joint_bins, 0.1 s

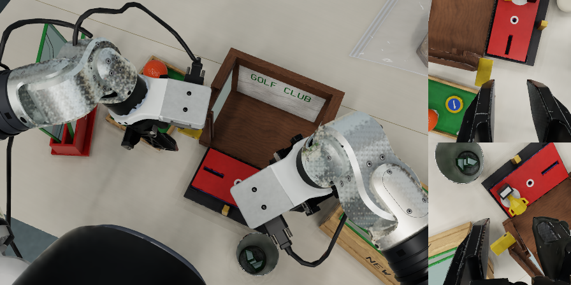R joints -106 -56 76 -5 21 4 84, 261 -49 161, -7 18 -98, 56 82 11, 39. L joints -92 74 -55 -21 -46 69 -59, 266 112 151, 12 -41 -90, -96 -28 0, 28. Camera 99 -34 681, 32 17 -93, 46 -89 0

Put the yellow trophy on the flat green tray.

126 137 142 132 116 104 118 123 129 128 128 128 128 128 128 90
